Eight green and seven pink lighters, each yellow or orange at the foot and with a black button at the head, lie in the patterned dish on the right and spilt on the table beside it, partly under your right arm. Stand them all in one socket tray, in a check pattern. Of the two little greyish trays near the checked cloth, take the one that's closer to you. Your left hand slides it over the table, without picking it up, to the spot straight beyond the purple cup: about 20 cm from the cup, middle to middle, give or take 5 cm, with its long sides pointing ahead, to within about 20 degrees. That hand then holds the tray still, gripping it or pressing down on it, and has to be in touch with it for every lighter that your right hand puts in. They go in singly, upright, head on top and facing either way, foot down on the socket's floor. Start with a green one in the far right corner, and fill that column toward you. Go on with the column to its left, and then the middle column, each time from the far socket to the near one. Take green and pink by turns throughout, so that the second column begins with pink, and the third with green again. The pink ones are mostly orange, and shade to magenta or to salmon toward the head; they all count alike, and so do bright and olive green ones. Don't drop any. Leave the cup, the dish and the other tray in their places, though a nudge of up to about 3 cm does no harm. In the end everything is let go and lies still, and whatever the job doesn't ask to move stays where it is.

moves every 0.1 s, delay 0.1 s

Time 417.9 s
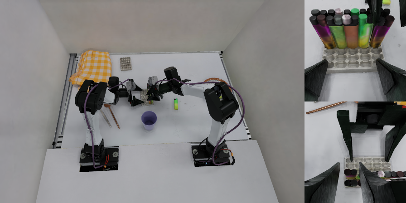C561 R495705370408537486485498599032 L489722382598516513513501401090

R501496500500500500493 L499510498497498503500
R503491500 L499510498497498503500
R504486500 L499510498497498503500
R510478501 L499510498497498503500
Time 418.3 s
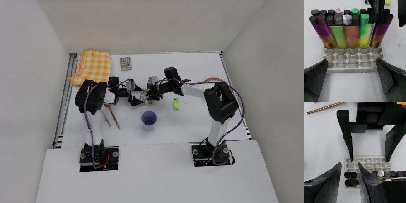C561 R495705369408537486485498599027 L489722382598516513513501401090

R516471502 L499510498497498503500
R526463505 L499510498497498503500
R534456508504499502500 L499510498497498503500
R539457510504503500508 L499510498497498503500
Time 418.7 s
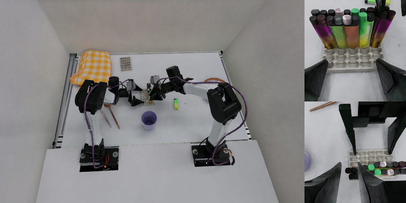C561 R501703369409540487487503599027 L489722382598516513513501401090

R542462508503506497508 L499510498497498503500
R534470504502506496508 L499510498497498503500
R536476505502508493500 L499510498497498503500
R538480508501510490500 L499510498497498503500
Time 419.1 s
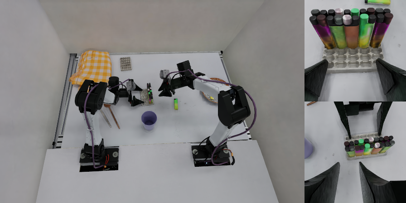C561 R513697372411544494496505600033 L489722382598516513513501401090

R537481510502510490500 L499510498497498503500
R540479513502511490500 L499510498497498503500
R542480513502512489500 L499510498497498503500
R539481511502510490500 L499510498497498503500
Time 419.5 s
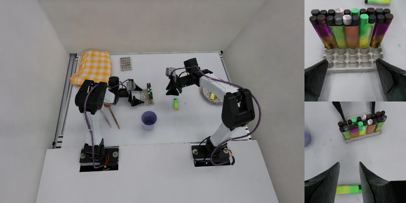C561 R525696375416555502509509599033 L489722382598516513513501401090

R541482510502510489500 L499510498497498503500
R543482511501511488500 L499510498497498503500
R540483510501510488500 L499510498497498503500
R543483511501510488500 L499510498497498503500
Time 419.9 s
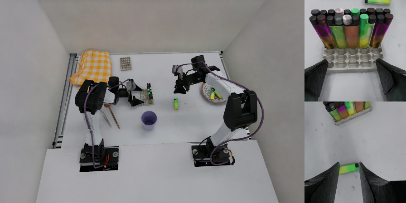C561 R537696378425565510522512597033 L489722382598516513513501401090

R544485510500509487500 L499510498497498503500
R542486510500508488500 L499510498497498503500
R543488510499509487500 L499510498497498503500
R545493510497509487500 L499510498497498503500
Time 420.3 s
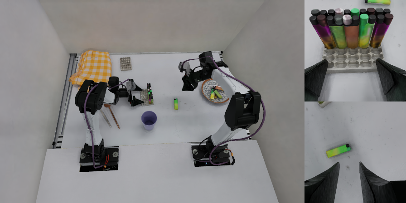C561 R549693381435574516535510593033 L489722382598516513513501401090

R543496509496508487500 L499509498497498503500
R545499510494508487500 L499510498497498503500
R546501509493508486500 L499510498497498503500
R544500508493508487500 L499510498497498503500
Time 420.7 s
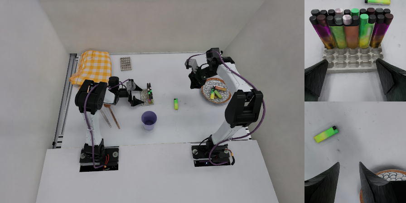C561 R562693384447583519546510588033 L489722382598516513513501401090

R546501508493508487500 L499510498497498503500
R547502507492508486500 L499510498497498503500
R546502507492507487500 L499510498497498503500
R547505507492506487500 L499510498497498503500
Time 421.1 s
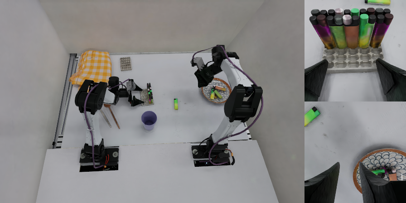C561 R575695387460590517557510582033 L489722382598516513513501401090

R547506506491506487500 L499510498497498503500
R546506506491506487500 L499510498497498503500
R543506506491505488500 L499510498497498503500
R538505504491504489500 L499510498497498503500
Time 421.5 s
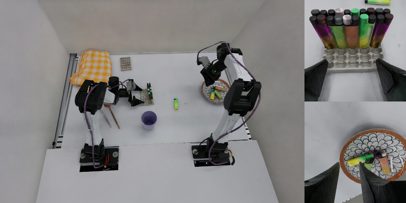C561 R588699391473596512565509576033 L489722382598516513513501401090

R533503502492503491500 L499510498497498503500
R528501501493503493500 L499510498497498503500
R523499500495502494500 L499510498497498503500
R519498500496501495500 L499510498497498503500
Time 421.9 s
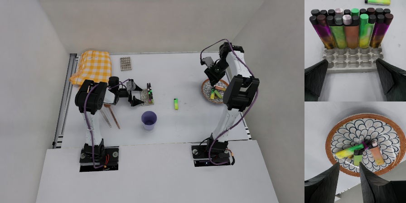C561 R598702393482598505569509571033 L489722382598516513513501401090

R514497500497500496500 L499510498497498503500
R509499500 L499510498497498503500
R506501500 L499510498497498503500
R504503500 L499510498497498503500
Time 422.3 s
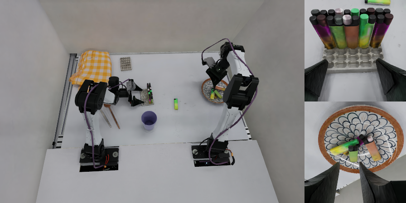C561 R601702393486599503571508570033 L489722382598516513513501401090

R504505499 L499510498497498503500
R503507500 L499510498497498503500
R503508500 L499510498497498503500
R503504501 L499510498497498503500
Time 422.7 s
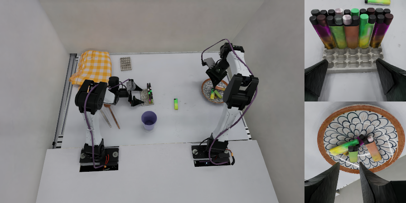C561 R601703393486599502571508570033 L489722382598516513513501401090

R503503501 L499510498497498503500
R503502500 L499510498497498503500
R503502500 L499510498497498503500
R503502499 L499510498497498503500
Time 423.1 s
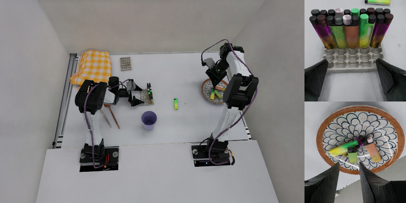C561 R601704393486599503571508570033 L489722382598516513513501401090

R502501500 L499509498497498503500
R502501500 L499510498497498503500
R501501500 L499510498497498503500
L499510498497498503500
L499510498497498503500
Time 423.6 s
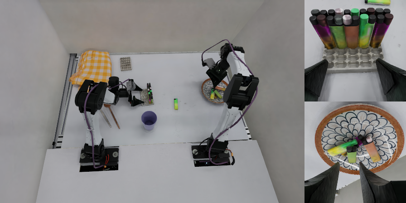C561 R602704393486599503570508571033 L489722382598516513513501401090

L499510498497498503500
L499510498497498503500
R499510500500501501509 L499510498497498503500
R499517500501501502509 L499510498497498503500
R499518499501501502507 L499510498497498503500
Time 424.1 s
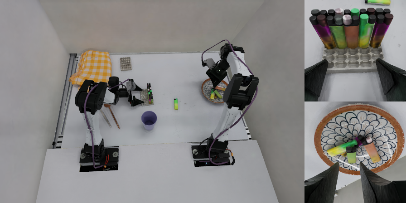C561 R602706393486599502570508571038 L489722382598516513513501401090

R499517501 L499510498497498503500
R498512506504500502500 L499510498497498503500
R497511506504500502500 L499510498497498503500
R497508505503500502500 L499510498497498503500
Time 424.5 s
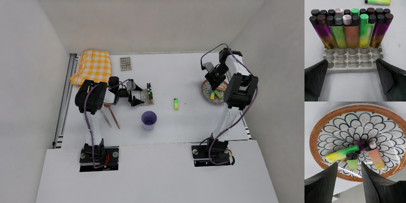C561 R602712391486599501570510570040 L489722382598516513513501401090

R497507505503500502500 L499510498497498503500
R497507504503500502500 L499510498497498503500
R497509503 L499510498497498503500
R497506502 L499510498497498503500
